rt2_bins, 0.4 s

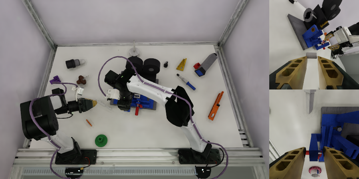R 253 60 96, 2 6 -100, 99 -15 1, 40. L 264 228 86, 32 -90 -29, -52 -42 75, 25. Camera -159 -4 966, 49 2 -87, 0 -100 -2

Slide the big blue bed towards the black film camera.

0 128 129 114 128 128 128 147 131 139 155 163 112 128 255
